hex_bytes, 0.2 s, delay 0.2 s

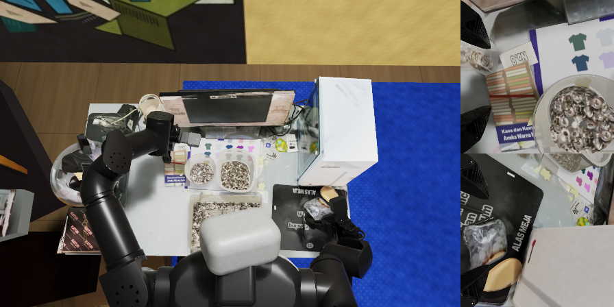R 341 1275 208, -17 82 54, 95 0 30, 92. L -247 1315 463, -5 100 3, -16 2 -99, 82. Camera 1381, 0 95 32, 100 0 0

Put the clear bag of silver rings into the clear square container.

8008008008008008000006D57958478157598E51C9
